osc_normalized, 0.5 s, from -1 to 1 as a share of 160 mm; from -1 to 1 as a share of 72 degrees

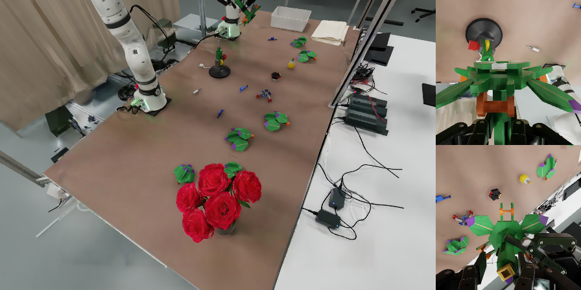R 295 -1 451, 74 13 -65, 33 79 52, 46. L 330 11 425, -57 -38 -73, 34 -92 21, 23. Camera 859 -1159 866, -32 51 -80, 86 50 -3

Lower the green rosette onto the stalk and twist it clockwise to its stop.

[-0.001, 0.002, 0.002, 0.000, 0.000, 0.000, -0.05, -0.006, -0.001, -0.004, 0.000, 0.000, 0.000, 1.00]
